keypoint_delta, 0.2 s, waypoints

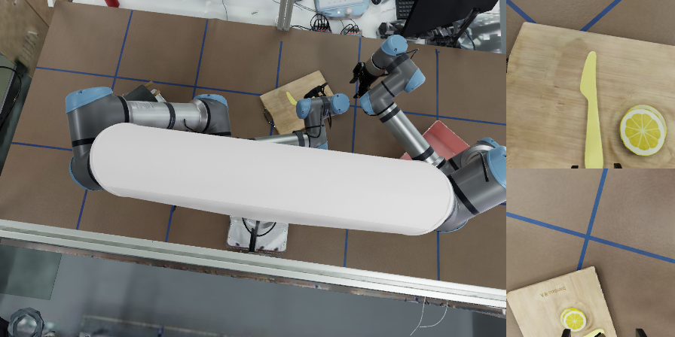R 444 1338 692, -17 99 -3, 14 -1 -99, 66. L 284 1513 655, -20 94 27, 80 0 60, 38. Camera 1581, 1 97 25, 100 -1 0

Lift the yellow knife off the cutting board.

R501500499500500506500501497 L487520518497501495504501501
